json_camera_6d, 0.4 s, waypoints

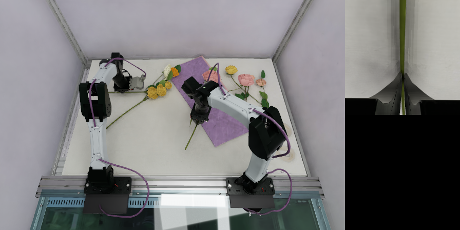R 117 30 947, 7 29 95, -93 -33 17, 4. L -275 -131 1153, 19 36 91, -1 93 -37, 4. Camera 950, -2 -49 -87
{"right": {"position": [0.117, 0.030, 0.947], "rotation": [-0.365, 0.897, -0.248, -0.928, -0.330, 0.174], "gripper": 0.004}, "left": {"position": [-0.275, -0.131, 1.153], "rotation": [0.982, -0.058, -0.181, -0.013, 0.930, -0.368], "gripper": 0.004}}

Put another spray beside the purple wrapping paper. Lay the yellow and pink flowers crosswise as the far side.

{"right": {"position": [0.054, 0.065, 0.955], "rotation": [-0.542, 0.813, -0.211, -0.829, -0.478, 0.289], "gripper": 0.000}, "left": {"position": [-0.274, -0.129, 1.151], "rotation": [0.982, -0.059, -0.181, -0.012, 0.929, -0.371], "gripper": 0.028}}
